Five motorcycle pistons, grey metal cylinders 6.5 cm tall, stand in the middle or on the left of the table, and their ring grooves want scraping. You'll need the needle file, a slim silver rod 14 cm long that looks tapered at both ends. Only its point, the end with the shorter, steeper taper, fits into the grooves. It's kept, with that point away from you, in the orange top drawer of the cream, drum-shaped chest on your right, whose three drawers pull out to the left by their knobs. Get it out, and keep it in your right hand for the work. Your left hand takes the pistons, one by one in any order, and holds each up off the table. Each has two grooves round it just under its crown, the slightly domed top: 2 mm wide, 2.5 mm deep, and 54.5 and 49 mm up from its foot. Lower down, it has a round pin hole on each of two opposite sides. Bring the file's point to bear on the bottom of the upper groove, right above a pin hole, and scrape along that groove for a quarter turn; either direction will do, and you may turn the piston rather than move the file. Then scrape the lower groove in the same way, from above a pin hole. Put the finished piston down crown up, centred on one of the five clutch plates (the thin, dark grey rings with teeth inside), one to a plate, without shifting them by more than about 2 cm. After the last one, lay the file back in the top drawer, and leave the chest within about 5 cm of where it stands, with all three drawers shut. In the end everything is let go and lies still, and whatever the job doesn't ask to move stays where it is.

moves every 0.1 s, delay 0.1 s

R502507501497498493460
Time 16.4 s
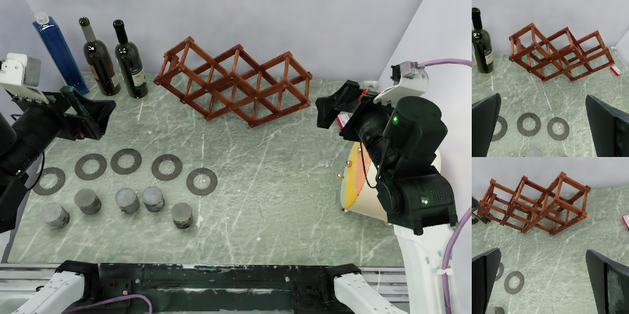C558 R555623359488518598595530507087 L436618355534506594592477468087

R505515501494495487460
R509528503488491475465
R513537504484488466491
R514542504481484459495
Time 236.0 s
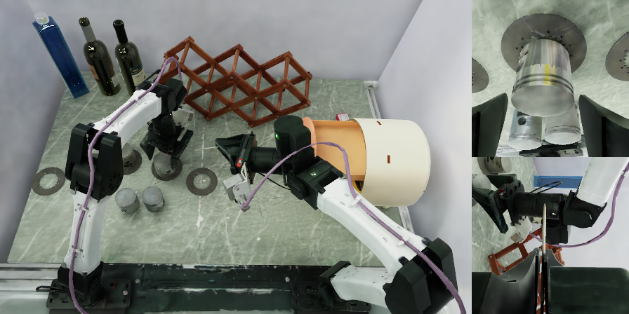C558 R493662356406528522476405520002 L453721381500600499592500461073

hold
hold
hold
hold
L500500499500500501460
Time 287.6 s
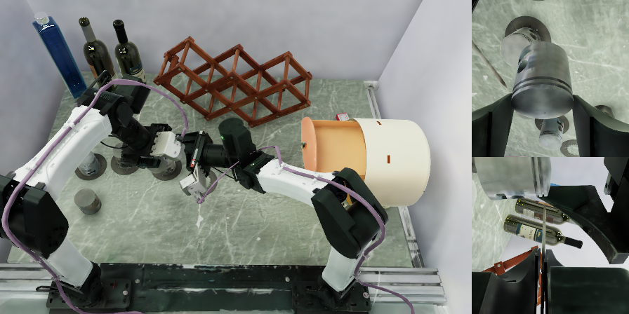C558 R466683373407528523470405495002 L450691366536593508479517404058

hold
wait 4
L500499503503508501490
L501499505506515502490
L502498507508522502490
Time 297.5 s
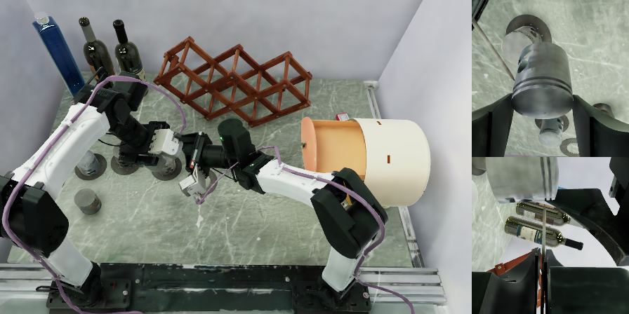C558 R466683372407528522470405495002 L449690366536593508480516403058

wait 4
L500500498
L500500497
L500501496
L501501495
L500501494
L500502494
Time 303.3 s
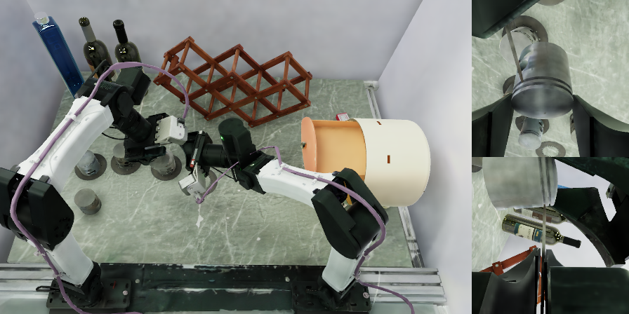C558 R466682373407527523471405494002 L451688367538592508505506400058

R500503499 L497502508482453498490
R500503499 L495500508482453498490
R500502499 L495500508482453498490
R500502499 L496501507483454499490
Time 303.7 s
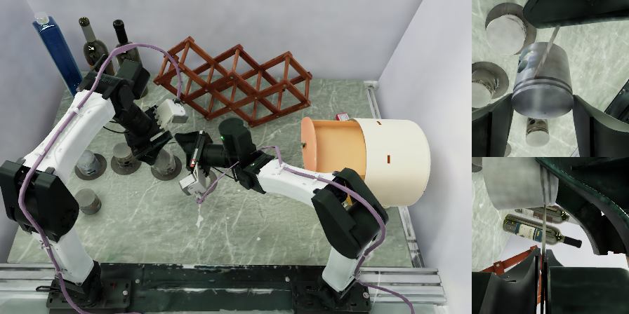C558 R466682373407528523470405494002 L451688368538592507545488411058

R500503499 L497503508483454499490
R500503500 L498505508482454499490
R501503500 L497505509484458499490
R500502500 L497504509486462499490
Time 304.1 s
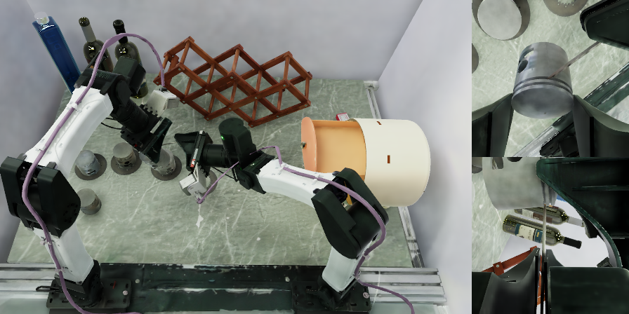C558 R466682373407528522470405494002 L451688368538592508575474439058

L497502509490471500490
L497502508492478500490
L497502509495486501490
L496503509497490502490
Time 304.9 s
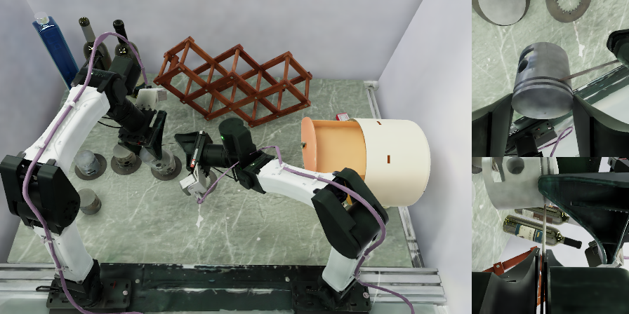C558 R466682373407528522470405494002 L451688368538592507588466467058

L496503510500497502490
L496502508501498502490
L497501505
L498500502
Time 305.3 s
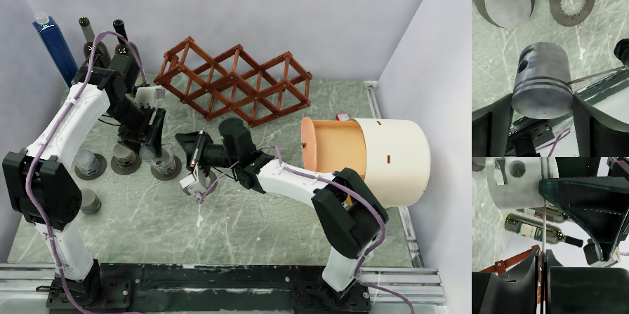C558 R466683373407528523470405495002 L450689370537592508589466470058

hold
hold
hold
hold
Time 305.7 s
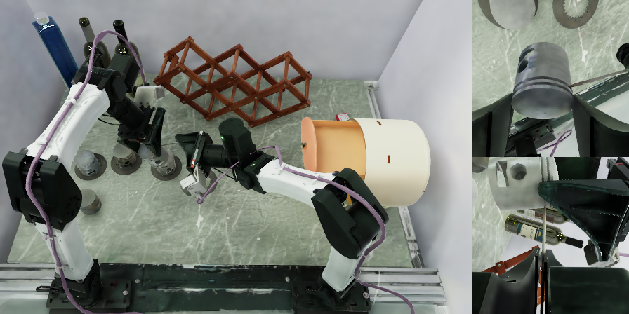C558 R466683373407528523470405495002 L450689370536593509590468470058

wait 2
L501498499498497500490
L501497499497493499490
L501497499495488499490
L501499498493484498490
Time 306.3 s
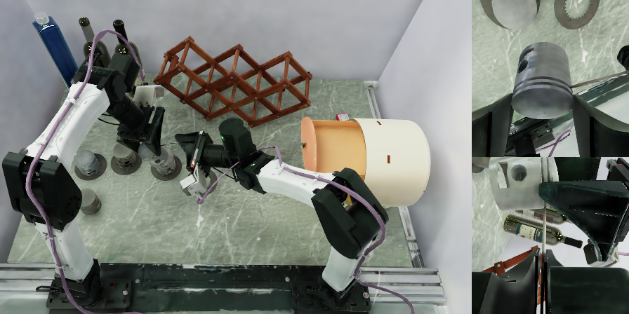C558 R466683373407528523470405494002 L450689371535593509591468473058

L501500499493483497490
L501501499493483497490
L501501499494488497490
L502502499496492498490
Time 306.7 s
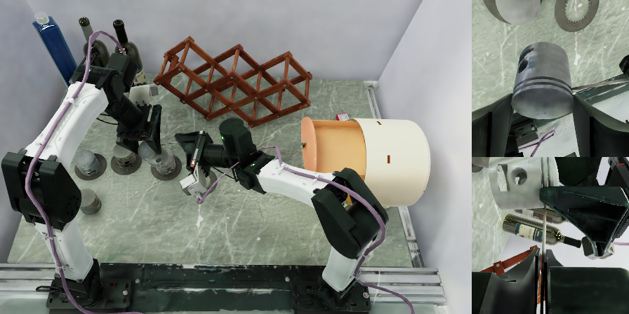C558 R466682373407527523471405494002 L450688371534593509593467487058

R500502500 L502502499497495498490
L502502498497497498490
L502502498498498498490
L502502498498498498490
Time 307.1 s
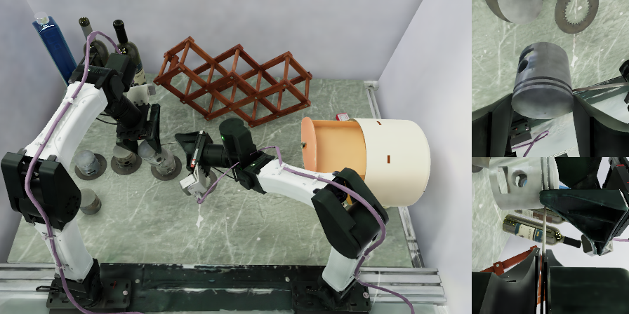C558 R466682373407527523471405494002 L449688371534593510594467492058

L502502498498498498490
L502502498
L502502498
L502501499
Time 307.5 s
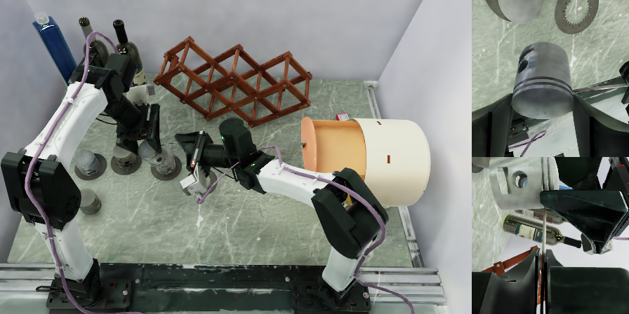C558 R466683373407528523470405494002 L450689371534594509594466494058

hold
hold
hold
L497501498502506500490
L492503497504510500490
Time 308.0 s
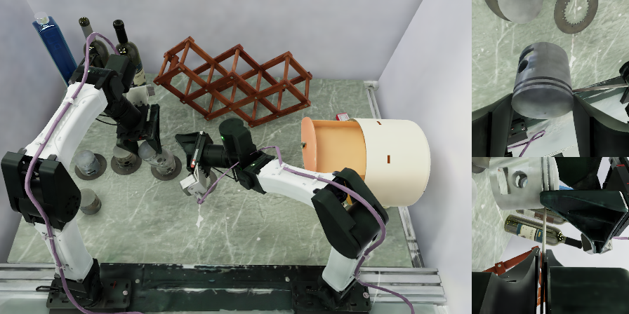C558 R466683373407528523470405495002 L450689370535593509594466494058

L485506495504512501490
R499498501 L478507493504511502490
R499495502 L462509490503509504490
R498492503503500502499 L450509487503507505490
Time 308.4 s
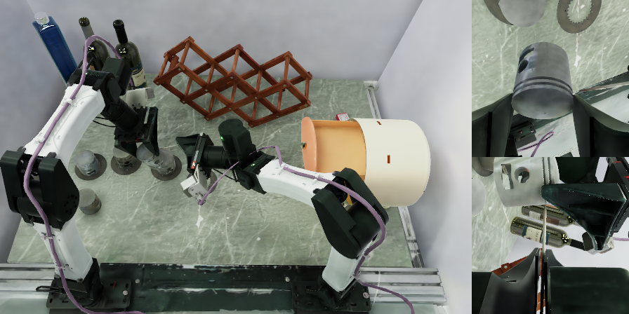C558 R467685372407531521468405497002 L447692371538592508592463488058

R508491501502501503499 L433506488502506509490
R518491498500501503499 L422502491501505512490
R525492496498502504499 L414501493499506516490
R528486495498502505499 L408502490496507519490
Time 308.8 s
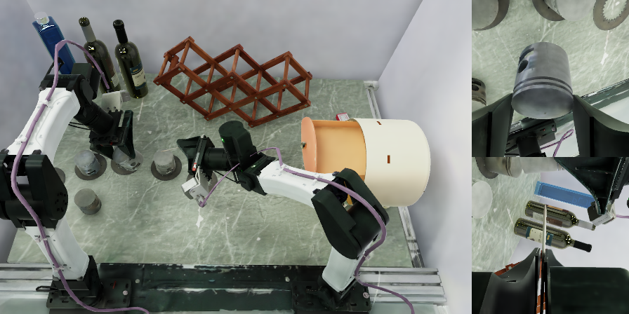C558 R468687371408532520467406499002 L428695371535593511593466488058

R521480500500502505499 L405504490493508521490
R512480502501501505499 L403508489490508521490
R505485502501500504499 L403511487488508521490
R504489502501501503499 L404509485487508521490
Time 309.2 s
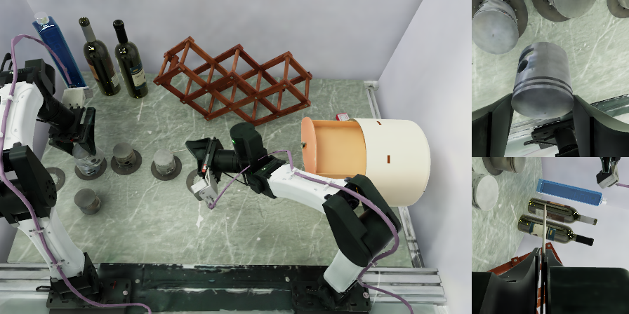C558 R473685370407531521469405501002 L401696374523596513597478489058

R504489503501501503499 L413507484488508520490
R505489503501501503499 L424506483487508518490
R504489503501501503499 L443513482487507515490
R503490502502501503499 L458519482488507512490
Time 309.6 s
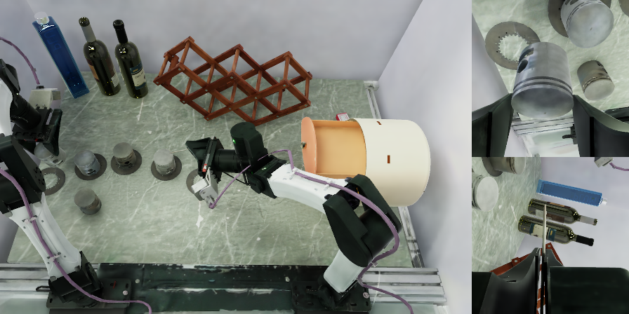C558 R474685370407530520469405502002 L375700375510599511599491490058

R501493501 L474535482488506510490
R500497500 L483547484490506508490
L488549485490505507490
L488542489493504507490
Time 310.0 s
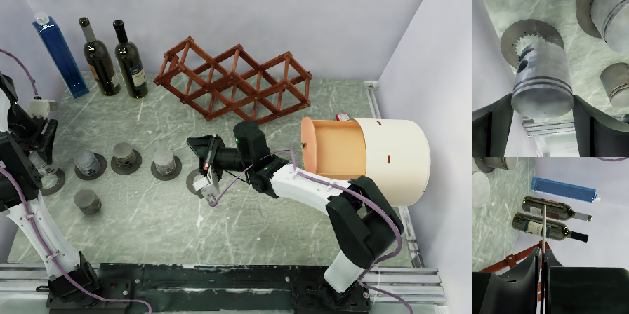C558 R474683370406528522472404500002 L370710373507600505599493488058

L486524492494504508490
L487512492494504508490
L488505489493503507490
L490503486492503507490
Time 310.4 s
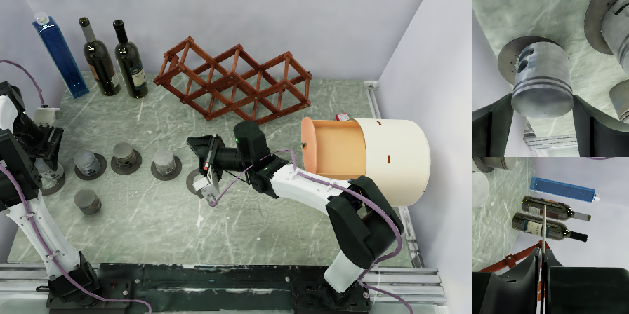C558 R474682370406527522472404500002 L369718374506600507599495487058

L492503484491503506490
L492503482490503506490
L493503483491503505490
L495502486492502504490
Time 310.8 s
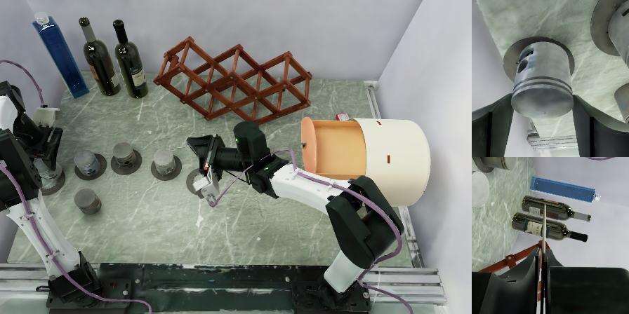C558 R474682370406527522472404500002 L368718374503600506599498486058

L497502489494501503490
L498501493496501502490
L500500496
hold
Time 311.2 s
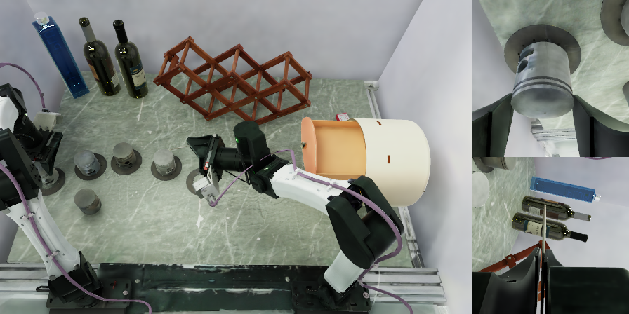C558 R474682370406527522472404500002 L367719371500600500599500484058

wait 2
L501499501
L501498501
L500498501
L500498501
L500498501
L500498501
hold
L498501500
L496503500
L496505500
L497506501
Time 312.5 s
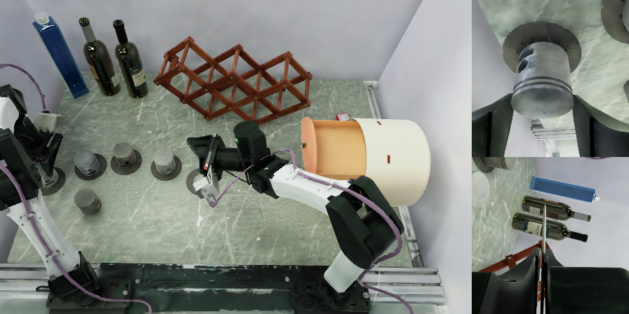C558 R474682370406527522472404500002 L367719370500600499599499484058

L497508501
L496508502
L496507502
L496505503
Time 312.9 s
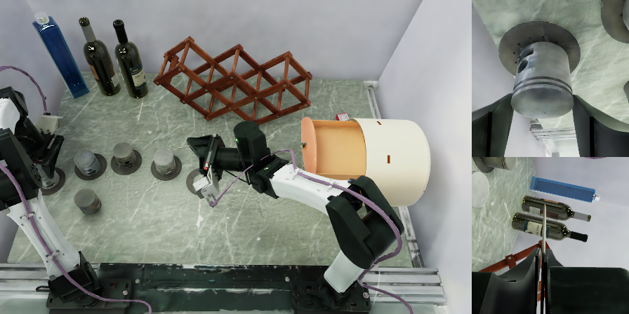C558 R474682370406527522472404500002 L367720369501600498599499484058

L496505502501499500515
L496504502501499500515
L496503502501499500514
L497503502
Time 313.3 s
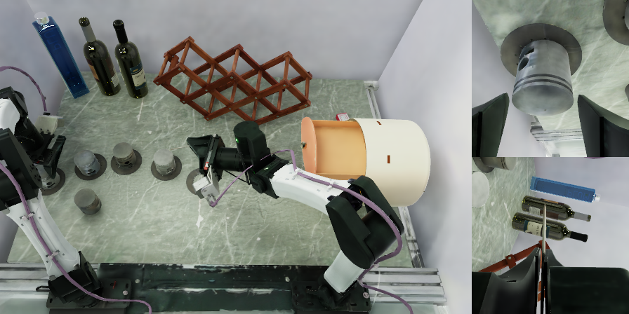C558 R474682370406527522472404500002 L367721369500600499599499484071

L498503502
L499503502
L499503502
L499503502
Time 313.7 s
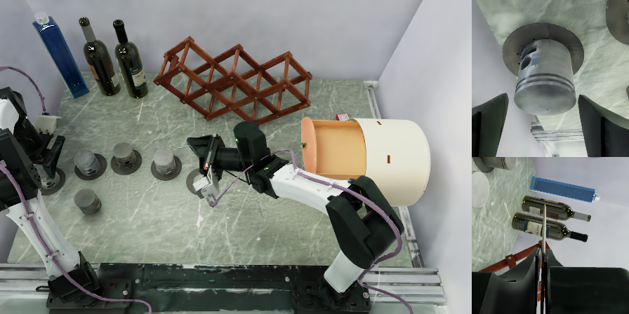C558 R474682370406527522472404500002 L366721370500600499599500484071

L500503501
L501503500
L501503500
L501503500
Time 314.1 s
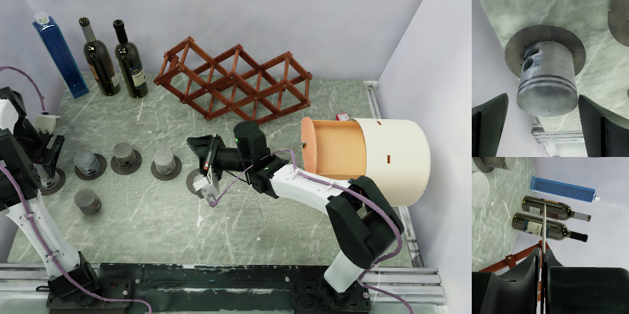C558 R474682370406527522472404500002 L366721370500600500599500484071

L501502499
hold
hold
hold
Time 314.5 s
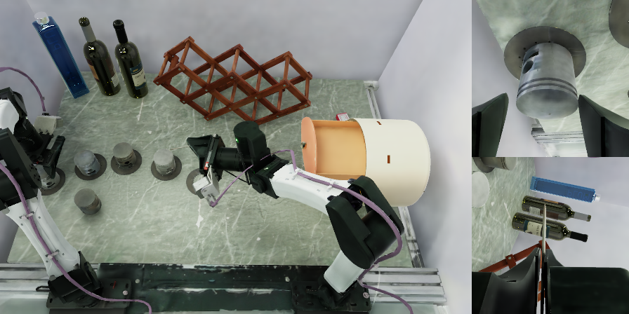C558 R474682370406527522472404500002 L366722370500600500599500484071

hold
L501486500
L501473500
L503463499500503500511
L506457497500506500511
L516467490499515499508
L524473484500523500500
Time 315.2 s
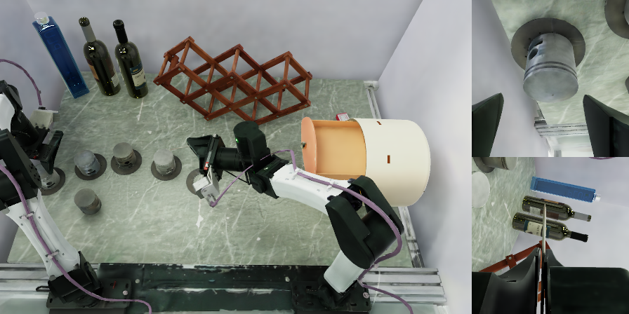C558 R474683370406528522472404500002 L365715370500600499598500483082

L536478480501535500500
L544481477502545500500
L546484479504552501500
L545488481506555501500
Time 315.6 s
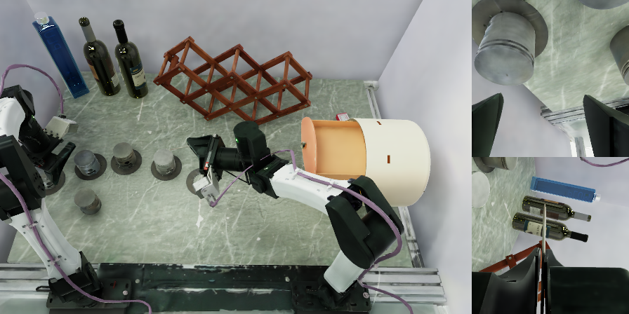C558 R474683370406528522472404500002 L376712362503600494588495453082

L544491482506557501500
L543492483506558501500
L541493485505555500500
L539494486505552500500
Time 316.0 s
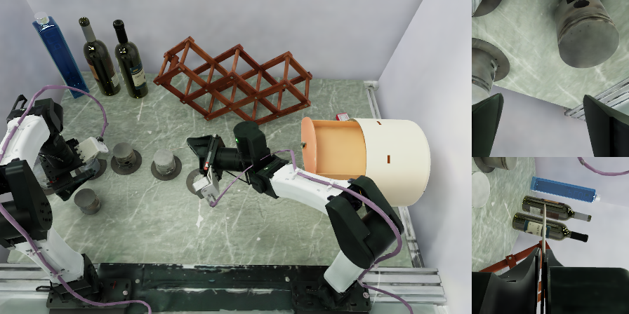C558 R474683370406528522472404500002 L391711353501600495551495414082

L530494490504542500500
L524495492503534500500
L514495497503521500500
L507496499502512500500
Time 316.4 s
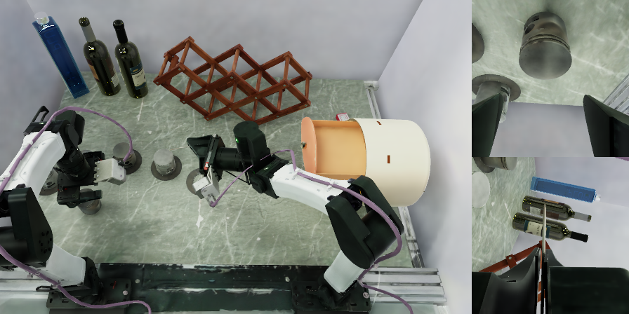C558 R474683370406528522472404500002 L400710349500600498514497401082

L503496500502506500500
L503496500502504500500
L503496500502503500500
L503496499
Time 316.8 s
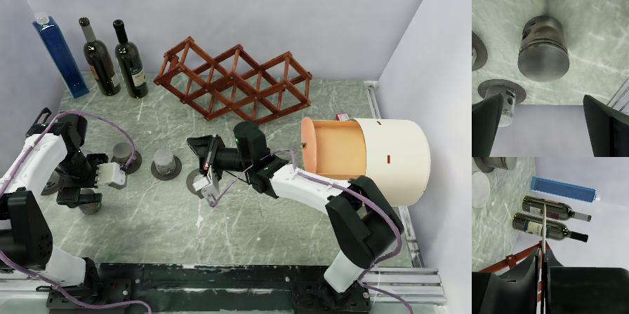C558 R474683370406528522472404500002 L401710349500600498507498400082

L503496500
L502497500
hold
hold
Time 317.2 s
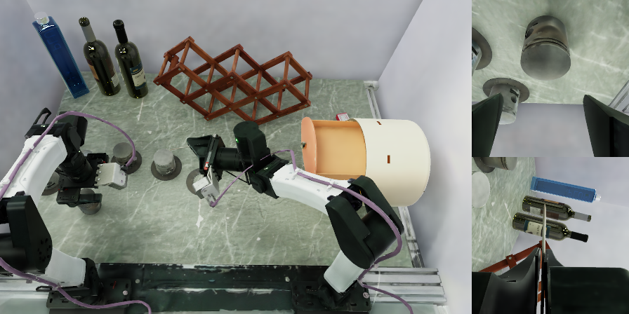C558 R474683370406528522472404500002 L402709349500600500505500400082

hold
L502510499
L503519499
L503527499
L501528502
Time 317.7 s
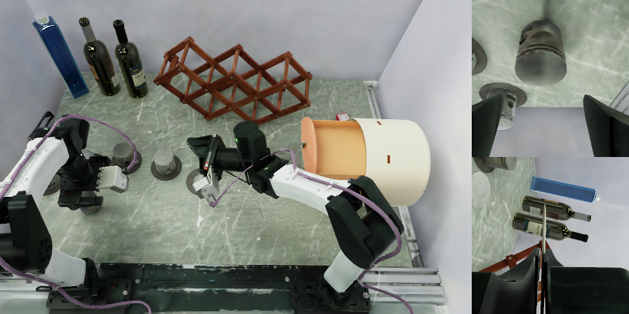C558 R474683370406528522472404500002 L402712347500600498505498400082

L500527506
L499526507
L499519506
L499512505
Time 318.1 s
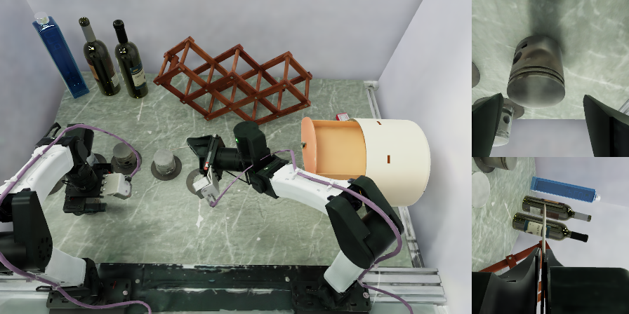C558 R474683370406528522472404500002 L403720347500600499504499400082

L499506505
L499505503
L499505501
L500505500
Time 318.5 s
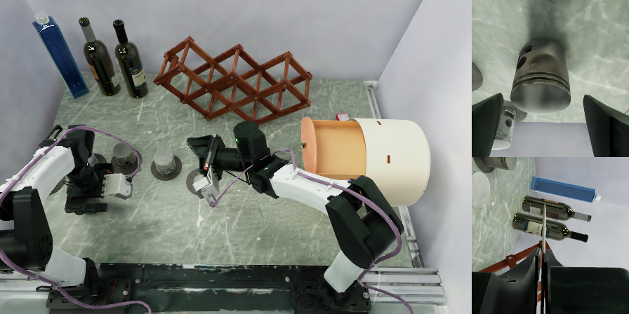C558 R474683370406528522472404500002 L403721348500600501504501400082

L500504500
L500503500
hold
hold
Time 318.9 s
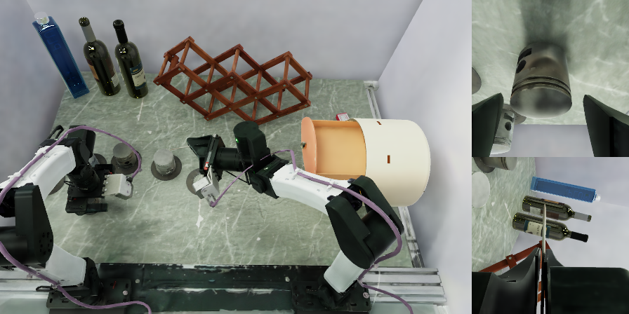C558 R474683370406528522472404500002 L403722348500600499504499400082

hold
hold
L500499500500499500460
L500499500500499500460
L500499500500499500460
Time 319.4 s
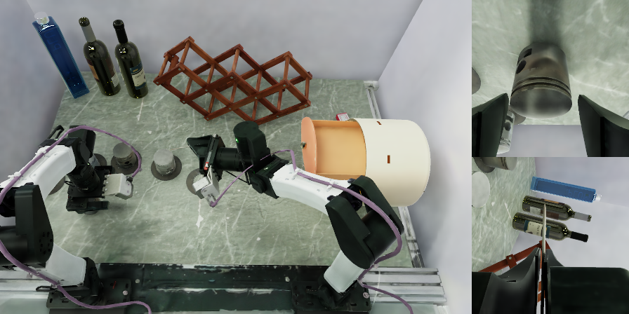C558 R474683370406528522472404500002 L403722348500600499505499400064

L500499500500499500460
L499499501500500500460
L499499501500500500460
L500485501
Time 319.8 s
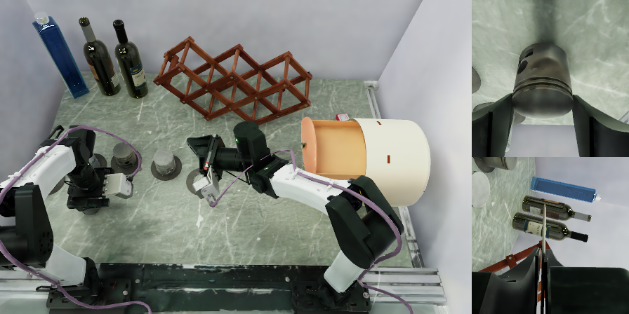C558 R474683370406528522472404500002 L403722348500600499506499400058

L500471501
L499450501
L498433501
L503435499502501500490
L509443494501502499490
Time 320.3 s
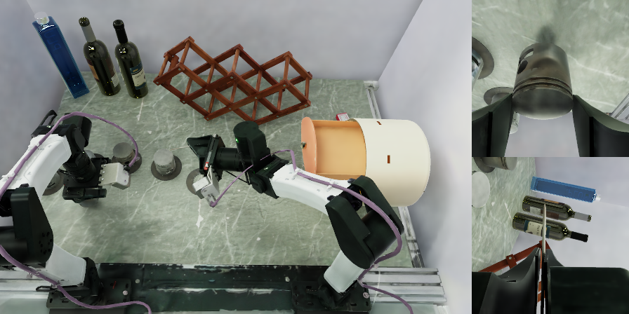C558 R474683370406528522472404500002 L403711351501600500506500400058

L525462494501505495490
L538475497501507491490
R490500502501499499499 L557482507505510486490
R480500505503499499499 L571484515508512482490
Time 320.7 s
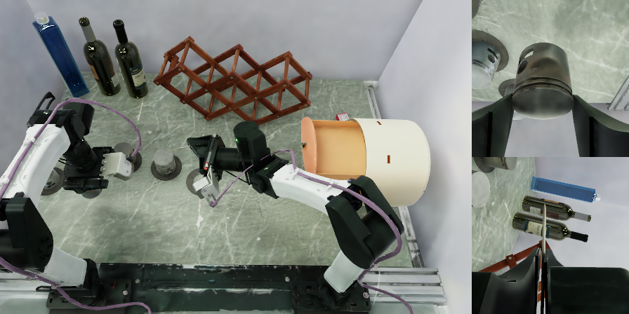C558 R474683370406528522472404500002 L410701352506600501500501400058

R474499506505499499499 L580484522510513479490
R470490507507498500499 L583485527511513477490
R476481504508498502499 L571485529510510480490
R484477503507499503499 L560483529510507483490
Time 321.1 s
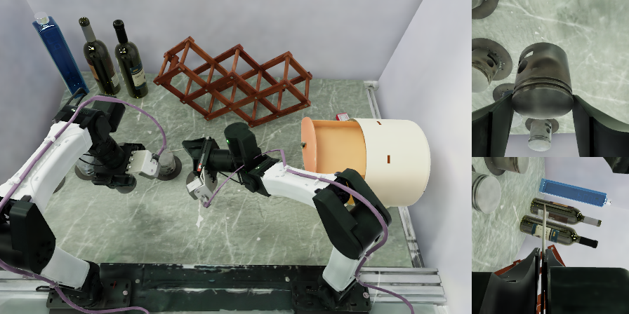C558 R470688372408532521468405500002 L433699355523597502486506401058

R490479502505499503499 L544478528508503488490
R491481502505499503499 L534474526507501491490
R491481501504499503499 L526476523506500494490
R491480501504499503499 L520480516504499495490
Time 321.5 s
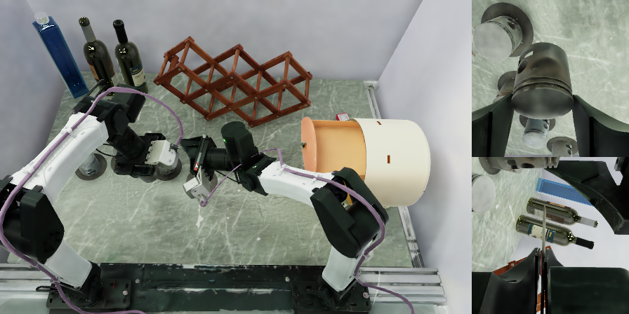C558 R468687373408531522467405498002 L446695363532594506482512402058

R492483500503499503499 L513486508503500496490
R495489499502499502499 L508489504502500497490
R498496499 L506489503503500497490
L506489503503500497490
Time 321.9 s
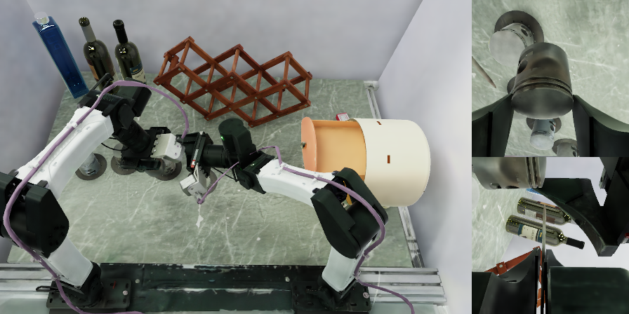C558 R466683373407529522470405495002 L448694365533594506483512402058

L506489504504501497490
L506489504504501497490
L505490504504501497490
L504492503503501497490
